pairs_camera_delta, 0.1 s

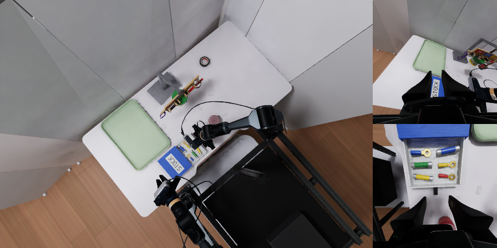R 83 84 1214, -10 21 97, -65 -75 10, 51. L -119 249 979, -53 -56 63, 58 -79 -22, 22. Camera 1284, 0 -14 -99

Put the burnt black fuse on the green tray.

R: position x=+13 y=-27 z=-33 rotation rx=-3.6 ry=-1.7 rz=+3.1 grip=+2 | L: position x=-11 y=-40 z=-10 rotation rx=+7.2 ry=+3.8 rz=-1.0 grip=-1
